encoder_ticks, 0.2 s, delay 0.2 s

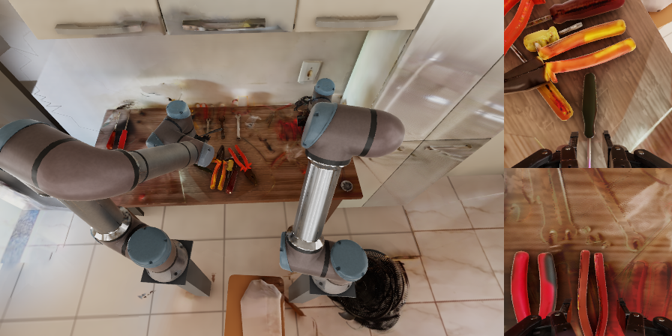R joints 82 -59 101 -141 -88 -13, 663 -248 35, 16 2 -99, -10 100 1, 57. L joints 68 -86 130 -134 -90 -86, 429 272 67, 0 1 -100, -90 44 0, 31. Camera -188 -22 1047, 51 3 -86, 6 -100 0
2986,1378,3198,446,1052,1906,57,2820,1068,3530,525,1021,1073,31

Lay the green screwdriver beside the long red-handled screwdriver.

2982,1214,3206,695,1157,1898,56,2822,1134,3558,432,1020,1075,31
